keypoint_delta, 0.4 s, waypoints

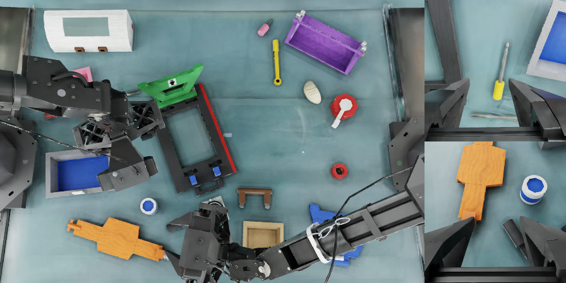R -72 729 5, -80 58 17, 19 -3 98, 48. L -158 697 193, 0 100 0, -94 0 -34, 42. Camera 783, 0 97 26, 100 0 0

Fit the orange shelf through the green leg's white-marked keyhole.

R477526460483477518501482523 L500500500496500498504500501
